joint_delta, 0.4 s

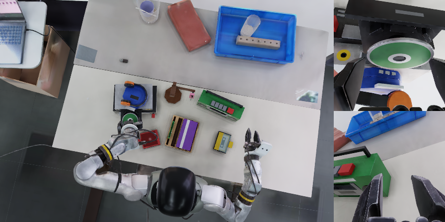R joints 18 -35 -40 -30 67 43 -1, 267 -296 118, 94 1 -35, -12 -93 -34, 30. L joints 33 113 34 -42 30 -11 -58, 240 214 128, 51 16 -84, -31 95 0, 67. Camera 106 41 1333, 16 2 -99, 14 -99 0

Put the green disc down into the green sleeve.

R500500500500500500500501 L469460514521401500459489
